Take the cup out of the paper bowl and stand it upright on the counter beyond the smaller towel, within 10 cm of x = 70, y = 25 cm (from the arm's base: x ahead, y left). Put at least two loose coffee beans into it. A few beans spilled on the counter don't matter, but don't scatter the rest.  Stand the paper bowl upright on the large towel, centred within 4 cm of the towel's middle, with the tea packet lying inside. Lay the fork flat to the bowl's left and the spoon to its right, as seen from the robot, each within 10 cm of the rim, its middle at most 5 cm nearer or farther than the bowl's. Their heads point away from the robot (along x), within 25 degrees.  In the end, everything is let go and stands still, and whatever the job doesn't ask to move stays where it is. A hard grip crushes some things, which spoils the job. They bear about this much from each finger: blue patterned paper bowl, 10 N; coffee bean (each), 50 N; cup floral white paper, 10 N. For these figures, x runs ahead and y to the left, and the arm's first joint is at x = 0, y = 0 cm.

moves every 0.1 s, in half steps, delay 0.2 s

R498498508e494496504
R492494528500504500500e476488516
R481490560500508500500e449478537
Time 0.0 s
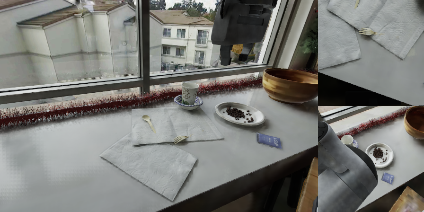C527 R546523353499600498574502568079e626436271

R470490602498512500500e417466565
R462496643496516500500e384458600
R457510681494518500500e360458638
R457530711490518500500e347468672
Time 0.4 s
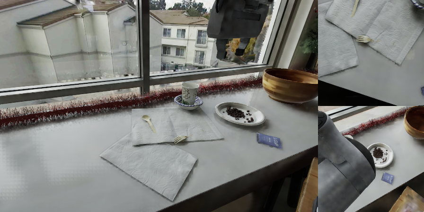C527 R544520360497600500576502565078e622435275

R462554735490520500500e345486702
R472578750488520502500e357510724
R484598754488520504500e374536736
R487584684490514502500e411538681
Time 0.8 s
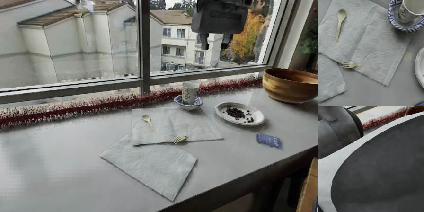C527 R542520388496600501583503556078e605431292

R501592678490514504500e431554675
R511596672492514506500e452566665
R523602674494514508500e466578664
R534606665494514508500e476584656
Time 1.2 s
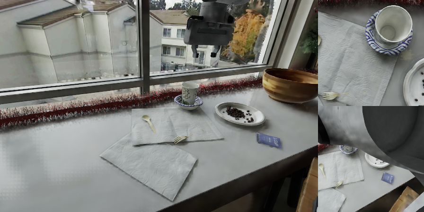C527 R543533417495600498588506548078e592435318

R530600636496512508500e486580632
R517578598496508508500e491564598
R497546560496504506500e495544562
R486522532498500506500
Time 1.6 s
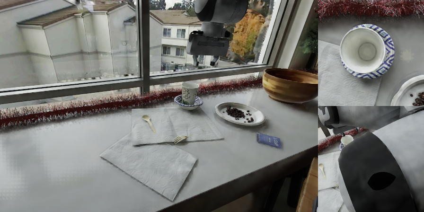C527 R551546438493600497591508540078e589444336

R482506516
R486502508
R490502506
R494506504
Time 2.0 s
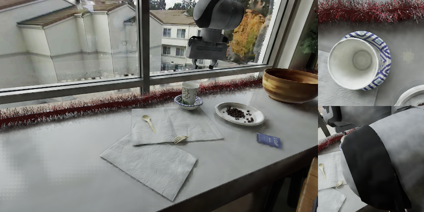C527 R550550443492600497591509539078e589448342

R496506504
R498508504
R498508504
R498508504
R496508502
R496508502
R496508502
R498506504
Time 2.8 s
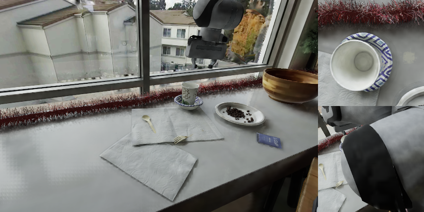C527 R550549443491599497591510539078e589448342

R498504504
R498504502
hold
hold
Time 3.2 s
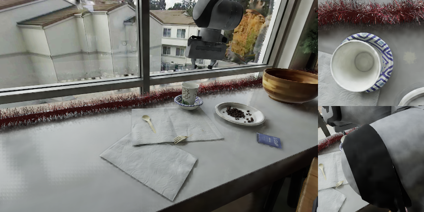C527 R550550443490599496591510539078e589448343

hold
R500520510498500500460
R498538520498500500460
R498558532498500500468
R495572540500500500490
R493582542500500500508
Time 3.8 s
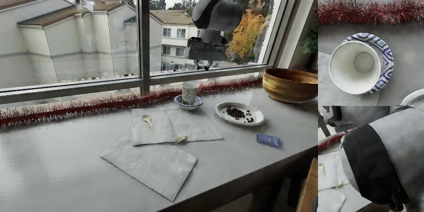C527 R550552444490599495591511539033e588450344

R491584540
R494562530
R492554522
R494544516
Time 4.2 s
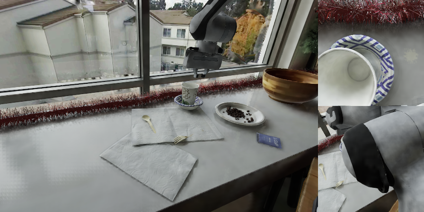C527 R549563448490599494591511539031e587456351

R492540510
R492534508
R492530506
R494526506
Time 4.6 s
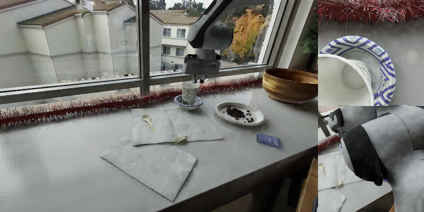C527 R549571450490599494591511539031e586460355

R494522506
R494522506
R494520506
R494520506
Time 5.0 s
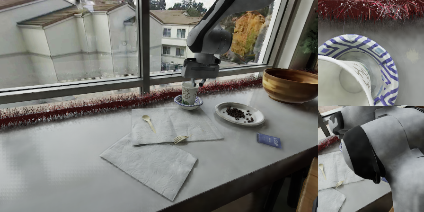C527 R548575450490599494591512539031e585462356

R494516506
R494510506
R496504506
R496502504
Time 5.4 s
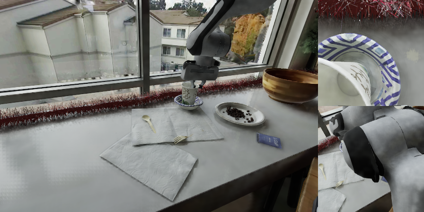C527 R548577450490599494591512539031e585464357

R496500504
R496500504
R496500504
R496500504
R496502502
hold
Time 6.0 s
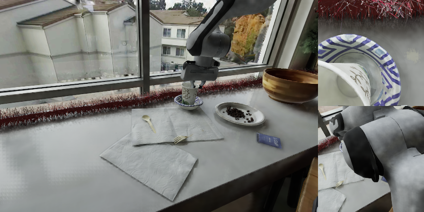C527 R548577450490599494591512539031e585464357

hold
hold
hold
hold
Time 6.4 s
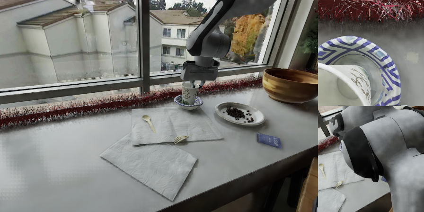C527 R547577450490599495591511539031e585464357

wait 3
R504500500
R504500500
R504500500502500500475
R502500500502500500475
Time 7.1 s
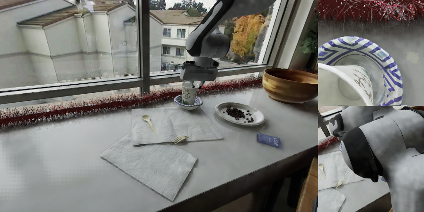C527 R547578450490599495591511539031e585464357

R502500498500500500489
R502500496
R502500496
R502500496
